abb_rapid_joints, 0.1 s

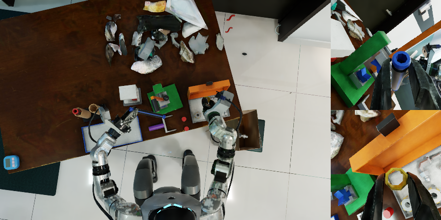R joints -44 -28 -12 10 89 59 -58, 403 -177 127, 71 8 -70, -33 -84 -43, 25. L joints -25 34 7 10 -81 42 -27, 370 116 195, 71 -70 6, -46 -40 79, 18. Camera 261 5 1189, 10 -1 -99, -5 -100 0
T_ROB_R: MoveAbsJ [-44.4,-28.0,-12.3,10.1,88.9,59.0,-57.8], vmax, fine, tool0;
T_ROB_R: g_MoveTo 25.3;
T_ROB_L: MoveAbsJ [-25.4,33.7,6.9,9.9,-80.8,42.3,-27.1], vmax, fine, tool0;
T_ROB_L: g_MoveTo 17.6;

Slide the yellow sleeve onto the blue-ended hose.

T_ROB_R: g_MoveTo 0.0;
T_ROB_L: MoveAbsJ [-19.4,19.6,5.9,13.7,-84.8,32.9,-35.4], vmax, fine, tool0;
T_ROB_L: g_MoveTo 0.0;
